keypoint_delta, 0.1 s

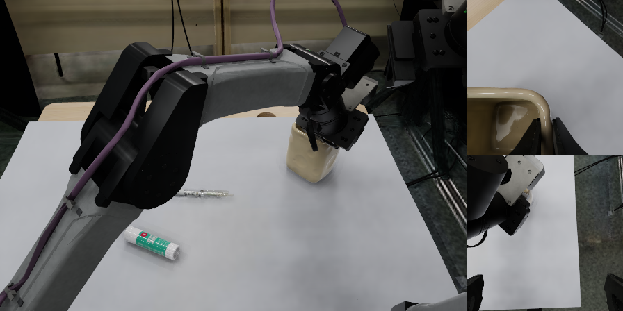R 240 268 402, 0 89 46, 100 0 1, 90. L 191 476 530, 39 81 43, 75 0 -67, 8. Camera 578, 0 70 71, 100 0 0

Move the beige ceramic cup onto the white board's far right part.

R500500500 L503503501498498506510498496
